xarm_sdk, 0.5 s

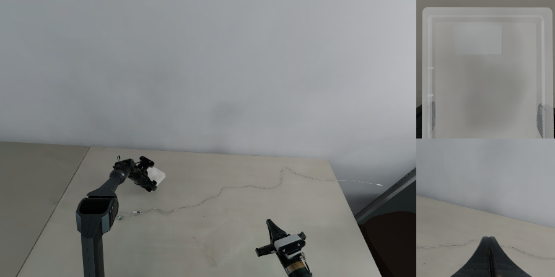R 241 -218 257, 93 34 -12, 35 -94 5, 0. L 492 298 43, 26 -16 -95, -51 -86 1, 94. Camera -60 -3 964, 69 1 -72, 5 -100 3
right.set_servo_cartesian([240.9, -218.3, 257.3, 156.2, -82.3, 44.0])
right.set_gripper_position(0)
left.set_servo_cartesian([492.2, 297.9, 43.3, 179.7, -17.9, -30.5])
left.set_gripper_position(800)

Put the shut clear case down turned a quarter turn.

left.set_servo_cartesian([509.9, 313.3, 26.5, 179.2, -18.3, -30.3])
left.set_gripper_position(744)
